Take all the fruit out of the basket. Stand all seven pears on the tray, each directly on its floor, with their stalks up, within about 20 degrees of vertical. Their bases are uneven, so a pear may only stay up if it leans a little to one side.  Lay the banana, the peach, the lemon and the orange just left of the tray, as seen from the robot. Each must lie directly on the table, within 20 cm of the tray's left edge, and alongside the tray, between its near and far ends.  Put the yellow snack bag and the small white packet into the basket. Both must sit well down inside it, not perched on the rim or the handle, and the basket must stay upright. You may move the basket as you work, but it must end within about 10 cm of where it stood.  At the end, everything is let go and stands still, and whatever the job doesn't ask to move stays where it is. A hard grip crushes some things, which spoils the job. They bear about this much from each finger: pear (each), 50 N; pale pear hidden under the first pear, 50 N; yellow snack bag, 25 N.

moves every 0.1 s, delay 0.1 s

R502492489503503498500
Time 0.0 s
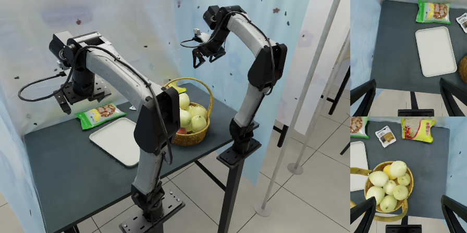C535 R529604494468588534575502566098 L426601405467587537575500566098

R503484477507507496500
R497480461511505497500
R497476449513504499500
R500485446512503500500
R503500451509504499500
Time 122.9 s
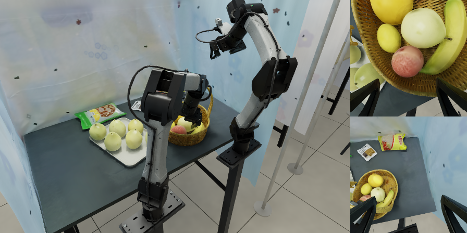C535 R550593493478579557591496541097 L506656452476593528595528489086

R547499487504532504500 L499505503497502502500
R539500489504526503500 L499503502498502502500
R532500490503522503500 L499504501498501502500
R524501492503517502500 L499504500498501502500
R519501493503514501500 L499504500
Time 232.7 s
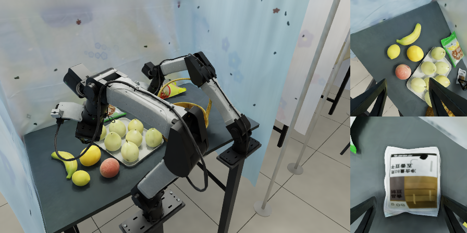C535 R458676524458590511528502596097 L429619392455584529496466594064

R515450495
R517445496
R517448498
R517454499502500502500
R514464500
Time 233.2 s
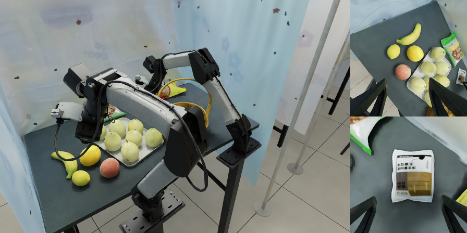C535 R460666522457589511528502596097 L429619392455584529496466594064

R511469500
R510474499
R509476499
R509476500
R509476500
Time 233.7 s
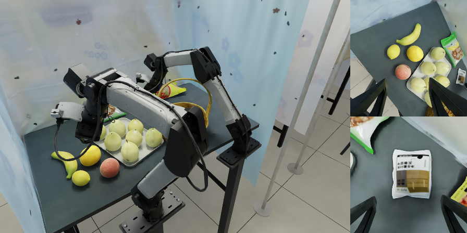C535 R461664522457589511528501596097 L429619392455584529496466594064

R507477500
R505484500
R502495499
R500503499
R500505499
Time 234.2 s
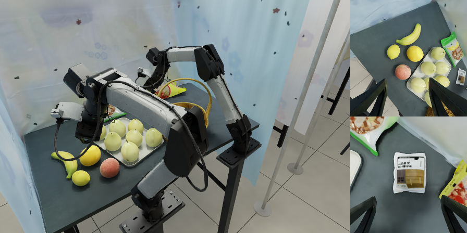C535 R464656523455588513528500596097 L429619392455584529496466594064

R499505500
R499505501
R499504501
R499504501
R499504501
R499504501
R499504501
R499504501
R499504501
R499504501
R499504501
R499503501
R499503500
R499502501
hold
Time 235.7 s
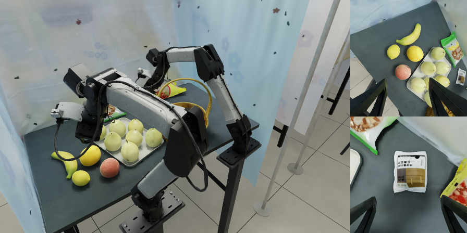C535 R464657522455589512528501596097 L429619392455584529496466594064

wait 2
R499498501
R499498501
R499498498503502502500
R500499496506503504500
R495508498504503503500
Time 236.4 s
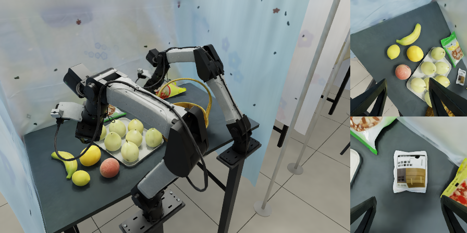C535 R464659522456589512528501596097 L429619392455584529496466594064

R490506504503503502500
R482494514505502504500
R480499516504502503500
R483505513503502502500
R487507509
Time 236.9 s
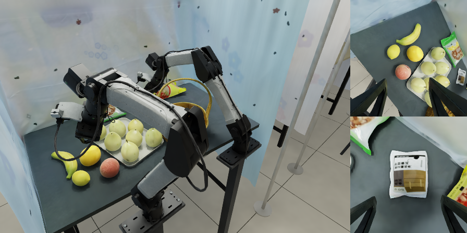C535 R462664524455588513529501596097 L429619392455584529496466594064

R491503506
R492497505502502501500
R494495503
R495495502
R497498500
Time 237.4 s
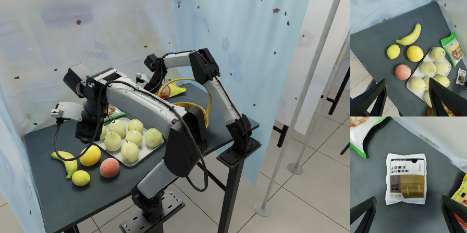C535 R460665526455588513529501596097 L429619392455584529496466594064

R497498500
R497498500
R497498500
R498498501
hold
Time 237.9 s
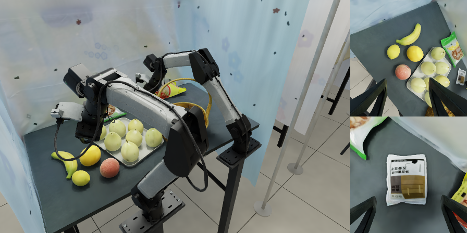C535 R459665526455588514530500595097 L429619392455584529496466594064

R499499502
hold
hold
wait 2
R496504501501499501500
R492508502
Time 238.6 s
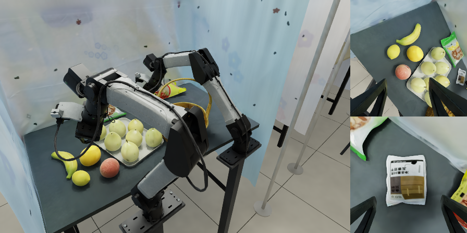C535 R459665526455588515530500595097 L429619392455584529496466594064

R490512502
R489515501
R489514501
R490512502
R490511503
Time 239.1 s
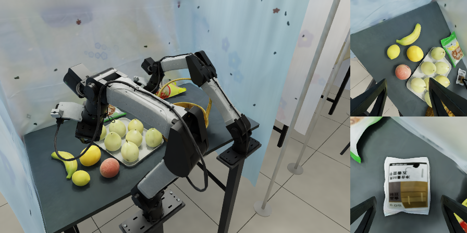C535 R456670527455588514529500596097 L429619392455584529496466594064

R491512504
R491518503
R492525501
R500500500500500500500
R500500500
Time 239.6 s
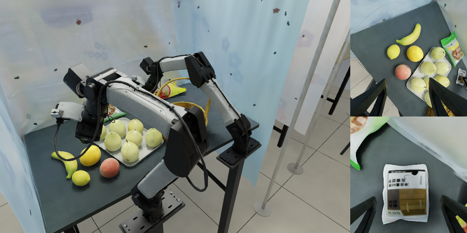C535 R453670528452586517530498595097 L429619392455584529496466594064

R502500498
R502500498
R505496497
R508492496
R510488495
R513484494
R515478494
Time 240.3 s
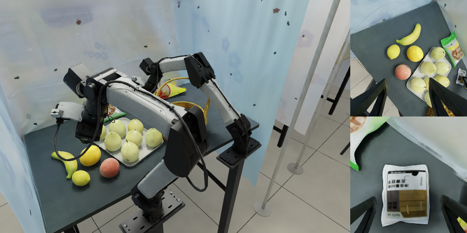C535 R453671528453587516530498595097 L429619392455584529496466594064

R515471493
R515464493500499500500
R517461491
R520461490
R522460490
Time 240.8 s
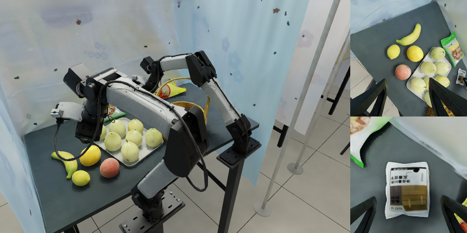C535 R455667527453587516530498595097 L429619392455584529496466594064

R523461491
R523464493500499500500
R521473493
R519481493
R516485492
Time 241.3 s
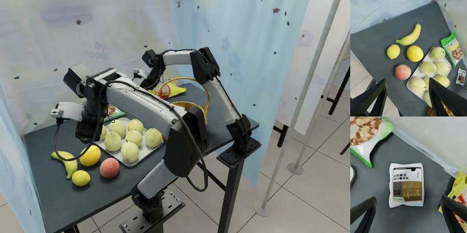C535 R457659526452586518530497595097 L429619392455584529496466594064

R515487492
R515486493
R515486493
R512485495
R506486496
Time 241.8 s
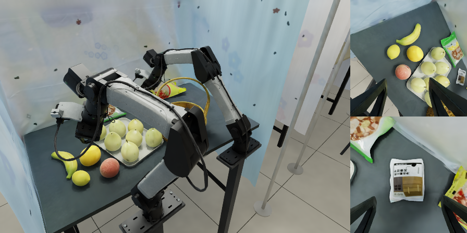C535 R460658525454587517530498595097 L429619392455584529496466594064

R502492497
R500500497
R500505498
R500505499
R499504500
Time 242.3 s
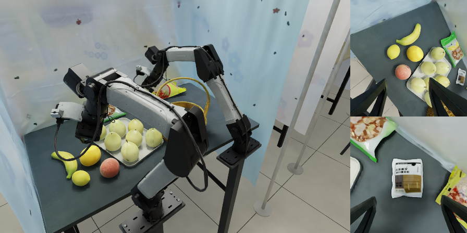C535 R461654525452586516529498596097 L429619392455584529496466594064

R499503500
R499503501
R499503501
R499503500
R499503501
R499502500
R499502501
R499502501
R499502501
R499502500
R499502500
R499502501
R520503489497496492493
R541503477494491485493
R563498470493486478486
R578488468493483475486
R580476473495482476486
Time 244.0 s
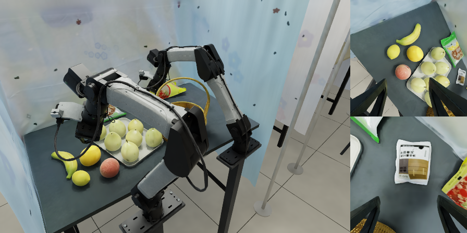C535 R470658519464593506521501598083 L429619392455584529496466594064

R578473476497481476486
R569480477496482478486
R561486479496483479486
R551489482496486482486
R544488484497488485487
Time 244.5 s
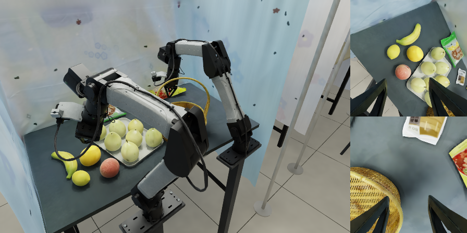C535 R492654514486599496503504600056 L429619392455584529496466594064

R537487486498491488493
R533486487498492490500
R529487489498494491500
R525488490498496492500
R521489491499497494500
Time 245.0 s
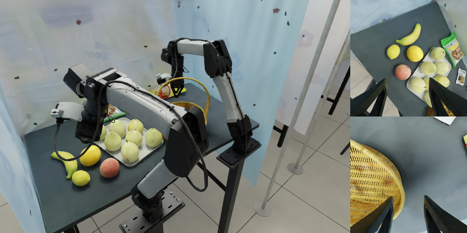C535 R500653512496600493494507600046 L429619392455584529496466594064

R518489491499498495500
R516489492499498496500
R515488492500499496500
R515488492500499496500
R515488492500499496500
